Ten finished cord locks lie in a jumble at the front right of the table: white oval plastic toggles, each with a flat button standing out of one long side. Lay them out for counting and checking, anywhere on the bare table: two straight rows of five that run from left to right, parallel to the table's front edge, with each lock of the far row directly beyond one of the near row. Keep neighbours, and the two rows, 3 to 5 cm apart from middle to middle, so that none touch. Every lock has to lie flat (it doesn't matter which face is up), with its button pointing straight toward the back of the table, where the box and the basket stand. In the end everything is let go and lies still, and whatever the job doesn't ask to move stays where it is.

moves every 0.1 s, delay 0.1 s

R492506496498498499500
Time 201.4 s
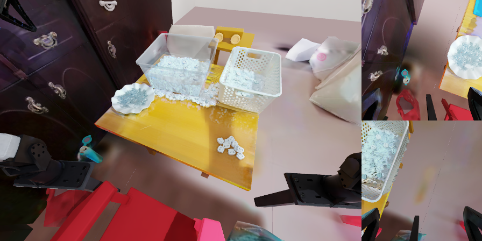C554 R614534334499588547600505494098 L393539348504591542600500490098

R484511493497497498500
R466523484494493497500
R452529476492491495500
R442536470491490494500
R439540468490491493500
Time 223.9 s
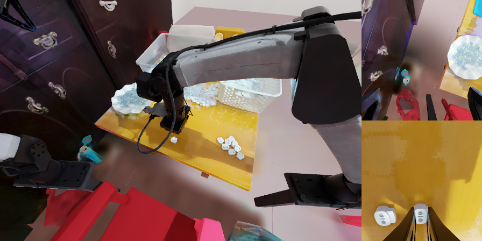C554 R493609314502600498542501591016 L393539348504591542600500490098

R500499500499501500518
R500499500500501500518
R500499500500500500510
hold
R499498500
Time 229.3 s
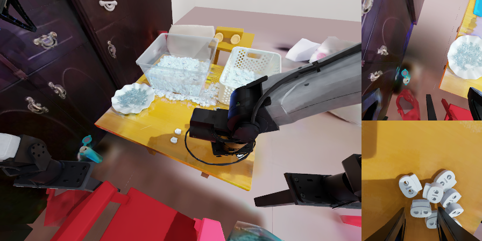C554 R534609297512597523599487502037 L393539348504591542600500490098

hold
hold
hold
R500500500500500500480
R501500500500500500480
R501500500500500500489
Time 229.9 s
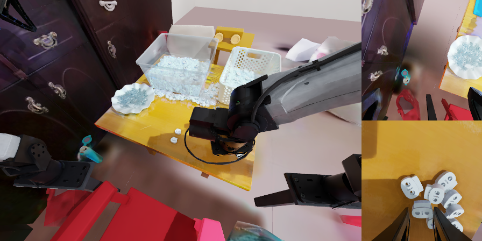C554 R533608297512597523599487502022 L393539348504591542600500490098

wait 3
R500492500500500500506
R499485501
R498473501
R498464500
R489468500498504502500
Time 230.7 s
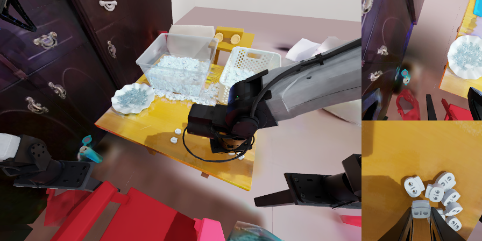C554 R532604298512597523599487501022 L393539348504591542600500490098

R480475500496507504500
R462487501492514507500
R450498501488519507500
R443509500485523507500
R441512499484525508500
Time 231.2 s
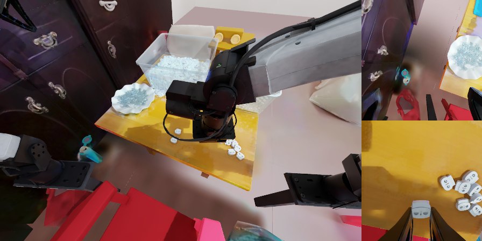C554 R516598301505599516600497491022 L393539348504591542600500490098

R452515496485525506500
R461518495487525505500
R480520493490520502500
R493521493493517500500
R500516494496511499500
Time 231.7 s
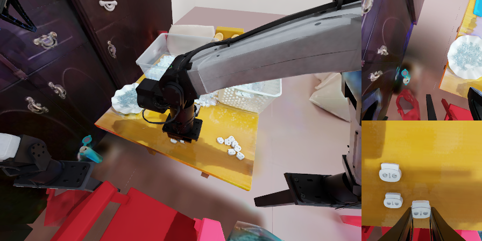C554 R498605302499600502594502466022 L393539348504591542600500490098

R500513496498508500500
R501511497498505499500
R503510496498503499500
R503508497498502498500
R503507497499502498500
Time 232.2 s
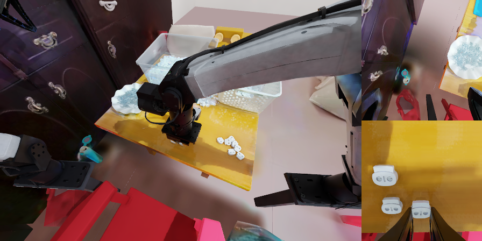C554 R497607301498600501592502460022 L393539348504591542600500490098

R504507497499502498500
R504506497499502498500
R503506497
R503505498
R502503498
